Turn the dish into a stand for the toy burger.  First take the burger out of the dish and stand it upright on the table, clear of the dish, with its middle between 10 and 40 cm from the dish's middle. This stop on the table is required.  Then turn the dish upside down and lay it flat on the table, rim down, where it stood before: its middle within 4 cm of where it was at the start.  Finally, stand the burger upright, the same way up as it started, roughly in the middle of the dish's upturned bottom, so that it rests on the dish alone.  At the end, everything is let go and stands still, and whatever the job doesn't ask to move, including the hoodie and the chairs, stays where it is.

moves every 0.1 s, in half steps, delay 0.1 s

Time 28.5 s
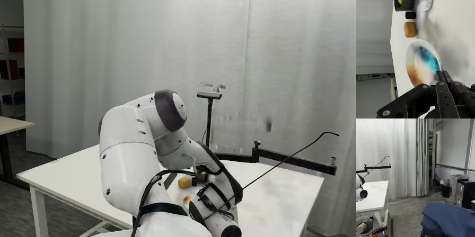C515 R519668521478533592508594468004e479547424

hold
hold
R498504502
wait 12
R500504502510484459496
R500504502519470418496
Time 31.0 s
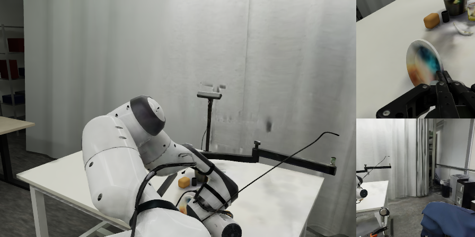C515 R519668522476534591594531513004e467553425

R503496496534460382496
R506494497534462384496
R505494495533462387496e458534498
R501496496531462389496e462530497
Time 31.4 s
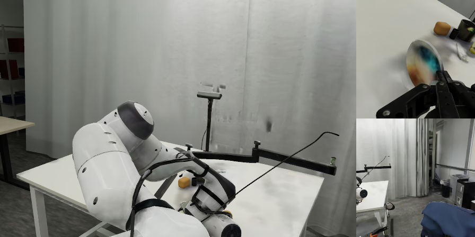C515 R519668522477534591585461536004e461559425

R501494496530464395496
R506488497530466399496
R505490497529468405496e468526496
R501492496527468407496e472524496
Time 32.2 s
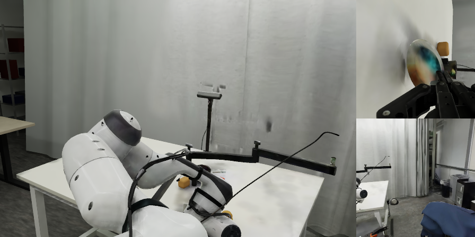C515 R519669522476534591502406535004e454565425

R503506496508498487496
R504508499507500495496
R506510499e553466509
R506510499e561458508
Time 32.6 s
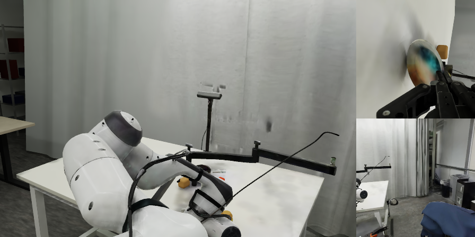C515 R519670522476534591492406533004e455565425

R507508495502504500514
R507506491498502500505
R506508489496502499509e554454501
R503506490e555454499
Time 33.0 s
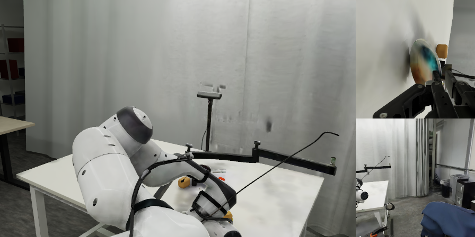C515 R519672521476532591491405531012e461562427

R505502491498504500510
R509498491500504500506
R510502487494504499509e543458494
R506512483486502498500e537458493
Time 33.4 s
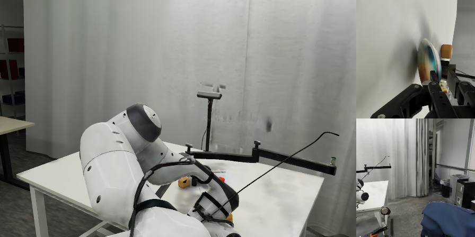C515 R520674519476534591491406533021e465559427

R504516482480502495506
R506516487476504495500
R506518489476504495500
R501524490475504495500
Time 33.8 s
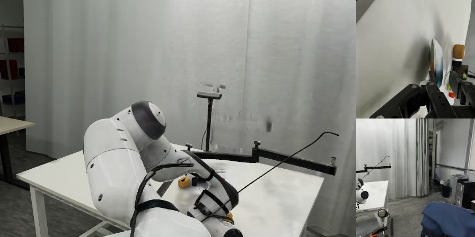C515 R521678516477544587488410542026e468557427

R499524490476504497500e505484495
R497526492478502497500e503488496
R497514494484502500500
R501504494490504503500
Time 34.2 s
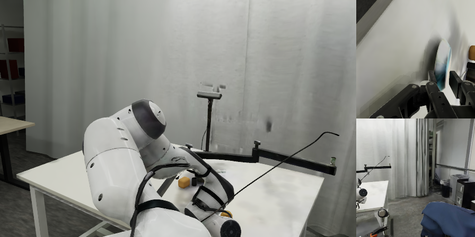C515 R521683515479554582484416551026e468556426

R503498490494504503500
R504496486495504503500
R505494480497504504500
R507494475497506504500
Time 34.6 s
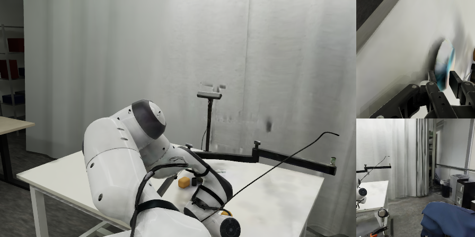C515 R521684514479556580484417553026e468556426

R508490469497506504500
R509484465
R509476467496512516500
R506470471494520529500
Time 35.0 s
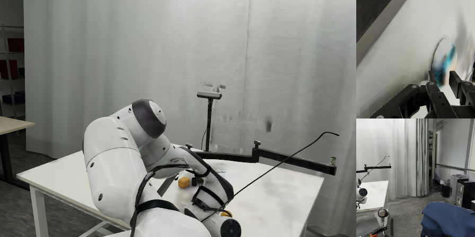C515 R522684512480556580485417554026e468555426

R503462476491528539500
R503456480490532545500
R500456482490534547500
R498458482489534549500
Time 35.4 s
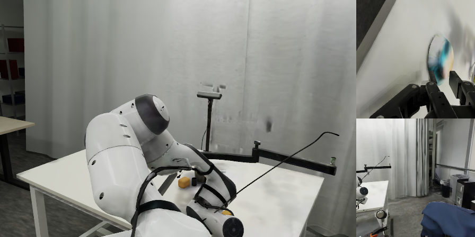C515 R523681510480556580505419558026e470551425

R498466482491526537500
R498476484495516524500
R498484486496510514500
R496490487497506510500
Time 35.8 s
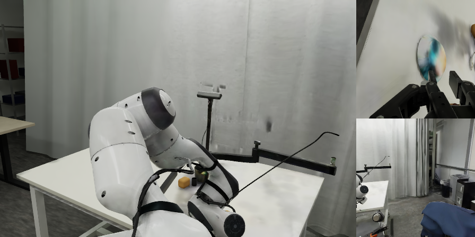C515 R524677509480556581523423559026e473547423

R494494487497506508500
R496494487497506506500
R497492490497504504500
R499492494
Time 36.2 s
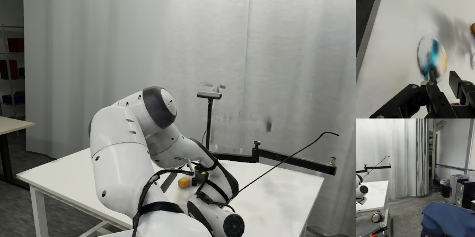C515 R523677508480556580526424560026e474545422

R501492496
hold
hold
R500504500
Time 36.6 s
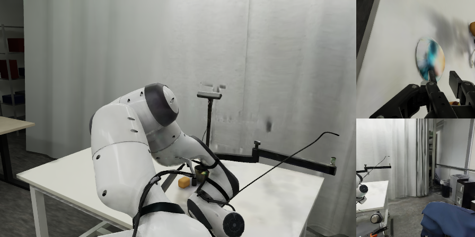C515 R523676507480556580527424560026e475543421

R500506502
R500506502
R502504502
R502504502
R502504502
R502504502
R502504502
R502504502
R502504502
R502504502
R502504502
R502504502
R502502502
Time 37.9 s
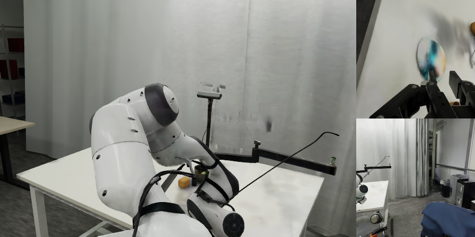C515 R523676507480556580527425560026e475543421

hold
hold
hold
hold
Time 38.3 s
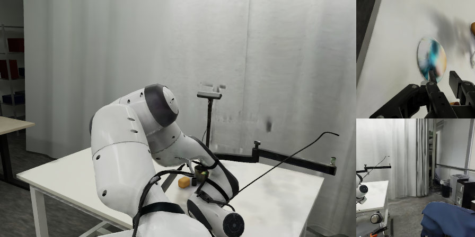C515 R523677507480556580527425560026e475544422

hold
R514496502500510514500
R526492503498522526500
R537488507499530536507
R543486508500534542507
R541486510500536546509
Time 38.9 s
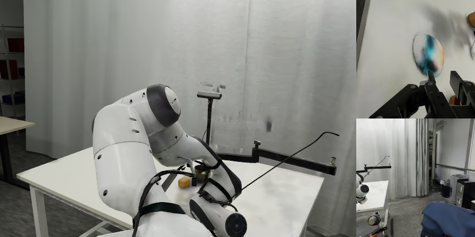C515 R527676507482556581539429558031e477544422

R539486511501536549505
R537484513501536549512
R535482513501536549508
R534482515501538549514
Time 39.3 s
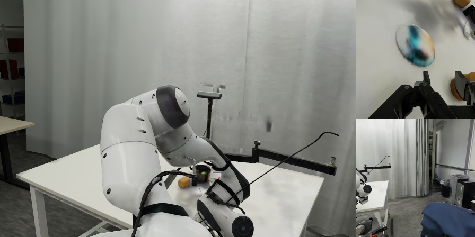C515 R534676508485554583563441550044e482544423

R535482513501538549508e527496498
R535484513501538549514e524496499
R537484513502540547508
R539486513502540547514
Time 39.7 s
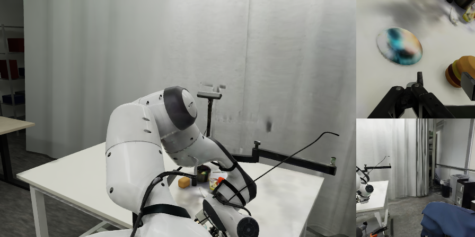C515 R540675509487552584582458539060e486545423

R541490514502540547508
R541490514502540545514
R537490513503536541508e514504502
R531490512501532534506e508504501
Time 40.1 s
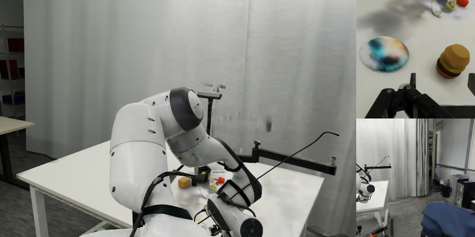C515 R545675510491551585593474526073e489545423

R519492511503522525500
R517496510501520520509
R521498509501520520509
R525498507501522522506
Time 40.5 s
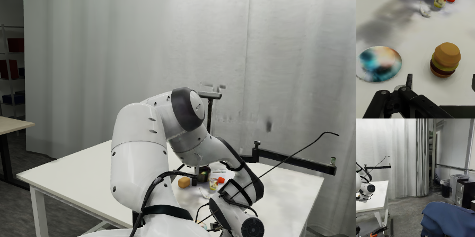C515 R548674511493550586598488514085e490545423

R527498510503524525500
R521498509503520521500e499508506
R513500508502514514500e497508506
R507500507503510508500
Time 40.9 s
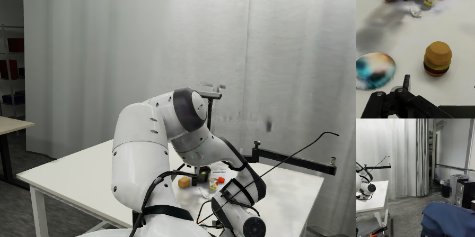C515 R551673511496550586600497507088e491545423

R505500507503508505500
R503498506503506505500
R503496506503506505500
R501498506
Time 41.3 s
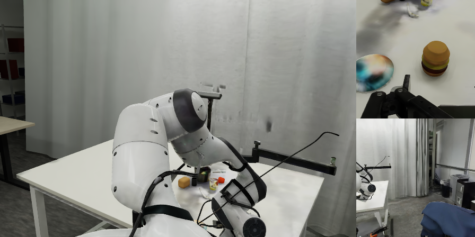C515 R552674511497550587600499505088e491546424

R499498504
R498498502
hold
hold
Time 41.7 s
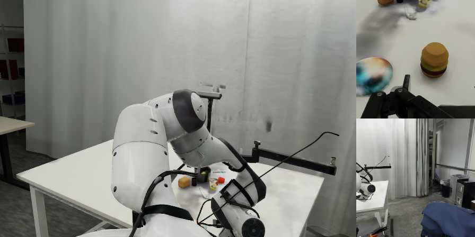C515 R552674512498549587600500503088e491546424

hold
hold
hold
hold
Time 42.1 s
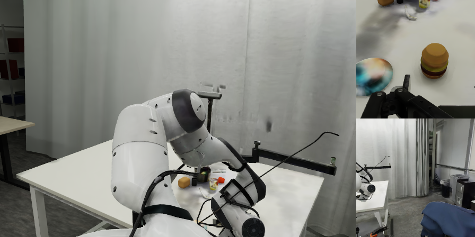C515 R552673512497549587600500503088e491546424

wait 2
R497514526
R497528552504500501500
R496530556
R495540568504500499500
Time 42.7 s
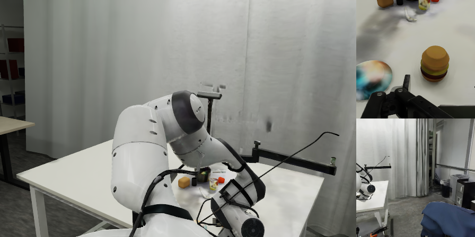C515 R552674515497548588600500503088e490548425

R498546572506500499500e495572534
R501546579506500499500e497578534
R502544577506500501500
R502536561
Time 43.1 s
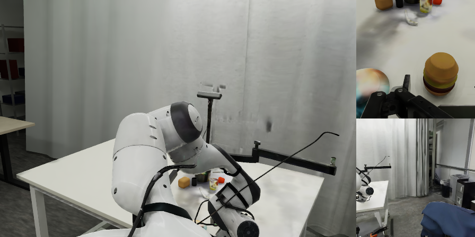C515 R551679524497545589600500503088e489556429

R504526545
R508516531
R509508523
R510504517
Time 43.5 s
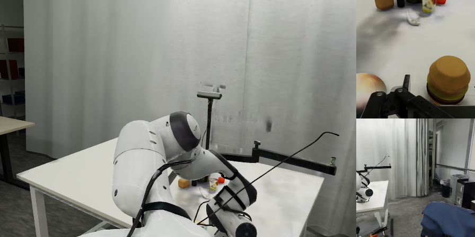C515 R550682530496544590600500504088e489562431

R513502512
R513502510
R513502506500504500460
R513502506500504500460
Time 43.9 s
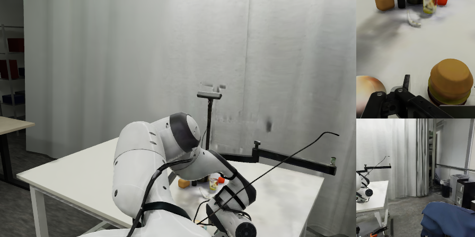C515 R549682531496543590600500505087e489563431

R512502504500504500460
R508502503500502500460
R504502503500502500460
R500500502500500500460
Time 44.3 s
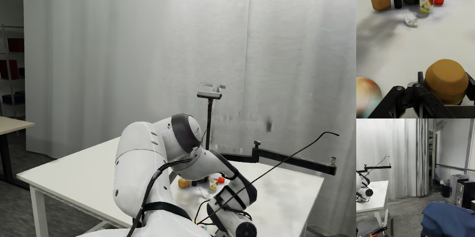C515 R551683532497543590600501503052e490564431

R498502500500500498460
R496502499500500498460
R496502497500500498460
R496502497
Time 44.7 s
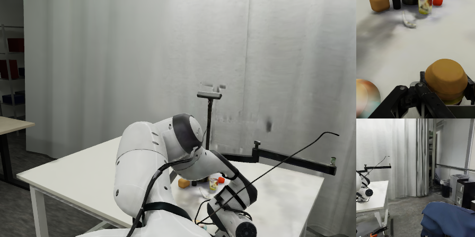C515 R551683532497543590600501503049e490564431

R496502497
R496502497
R496502497
R496488497
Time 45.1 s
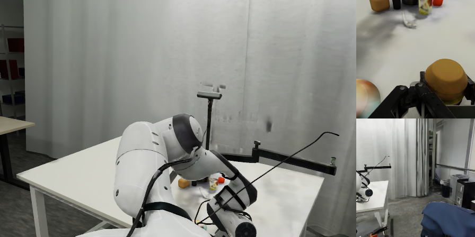C515 R551683532498543590600500503049e490564431

R498474498
R498458498
R496442497
R494444497
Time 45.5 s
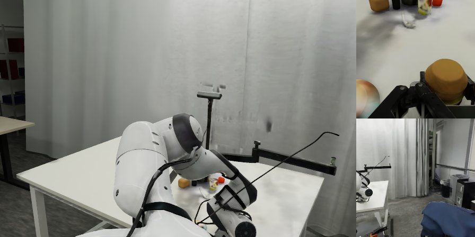C515 R552682533498543590600500502049e490563431

R493454493
R491466489
R492476487
R494482487
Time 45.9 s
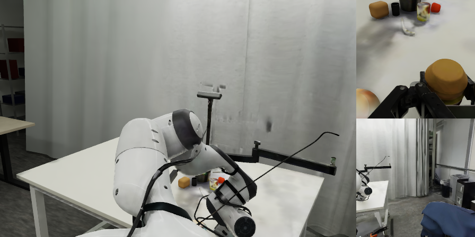C515 R552677533499542591600499502049e490560430

R495486493
R496492497
hold
hold
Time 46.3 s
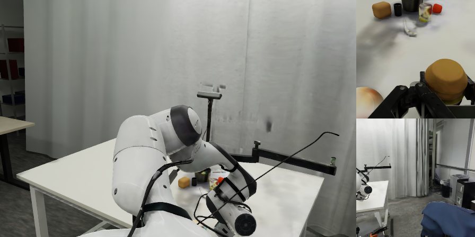C515 R551675532498543590600499503049e489558429

hold
hold
hold
hold
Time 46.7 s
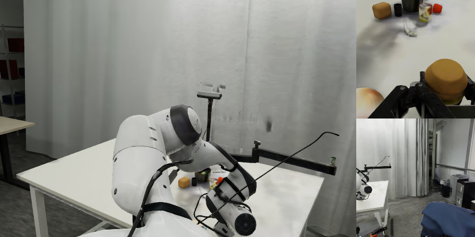C515 R551675532498543590600500502049e489557429

hold
hold
R502502502
R502504502
R502504502
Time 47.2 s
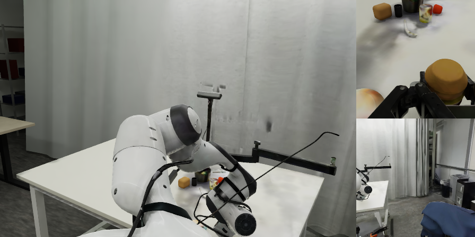C515 R551675532498543590600500503049e489557429

R502504500
R502504500
R502504502
hold
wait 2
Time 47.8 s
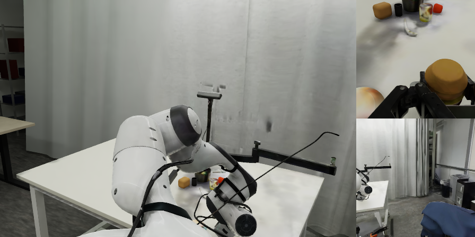C515 R551675532497543590600500503049e489558429

hold
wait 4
R473498494500498500490
R443498490500494500490
R427498488500494500490
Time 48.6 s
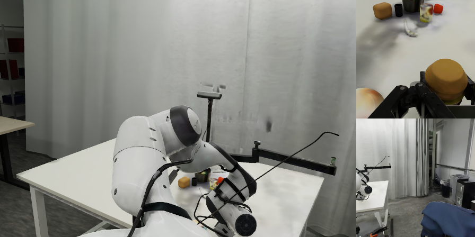C515 R550675532497543590600500503049e488558430

R406496481500492500490
R396490476500492500490
R407482473
R411476472504496499490e455454478
